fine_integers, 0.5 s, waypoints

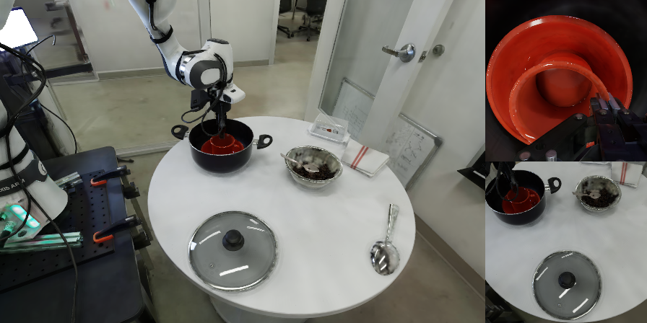R 569 193 89, -1 -2 -100, 33 94 -2, 4. Camera 259 -576 649, 36 68 -64, 90 -44 3
56897,19349,8943,-5217,-30964,347,363

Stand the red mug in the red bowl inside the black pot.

56569,19341,7881,-5341,-30911,35,3390
